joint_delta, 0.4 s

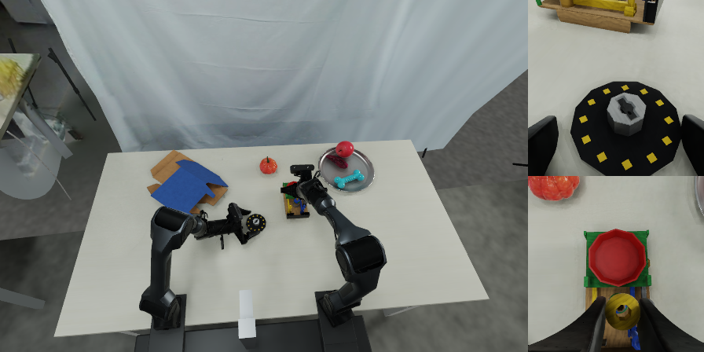R joints -9 94 -63 -16 37 29, 389 -189 151, 50 -1 -87, -2 -100 0, 23. L joints -27 124 -42 54 -53 -14, 321 -3 12, 32 -82 -47, -93 -37 1, 90. Camera -149 -11 1054, 56 -4 -83, -3 -100 3

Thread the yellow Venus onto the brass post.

R499495507497485504495 L500500500500500500501
